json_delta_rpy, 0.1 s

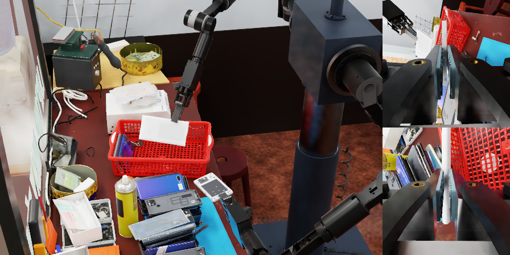R 501 -99 213, 43 41 -80, -36 -74 -57, 5. L 412 293 159, 9 -98 -17, -22 15 -96, 5. Camera 760 1720 1394, -14 -82 -55, -99 17 0

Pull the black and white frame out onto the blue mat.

{"right": {"position": {"x": -1.5, "y": -1.6, "z": -1.7}, "rotation": {"roll": 0.2, "pitch": 0.0, "yaw": 1.5}, "grip": 0.00}, "left": {"position": {"x": -4.1, "y": 6.0, "z": -3.1}, "rotation": {"roll": 1.2, "pitch": -2.6, "yaw": -0.7}, "grip": 0.00}}
